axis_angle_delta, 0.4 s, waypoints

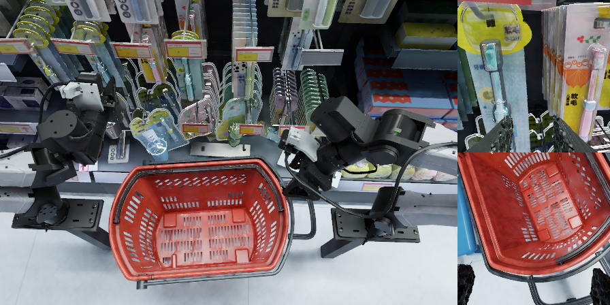R 60 -166 568, -9 57 -82, 91 -30 -30, 82. L 250 260 645, 100 -4 1, -4 -100 -2, 32. Camera -206 -25 1222, 45 0 -90, 3 -100 2

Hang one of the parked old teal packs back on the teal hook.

right position: 0.0 0.0 0.0; rotation: -0.45 -0.71 -0.55 0.1; gripper: 8.2
left position: -1.7 -9.2 -0.6; rotation: 0.01 -0.18 -0.98 3.6; gripper: 3.2
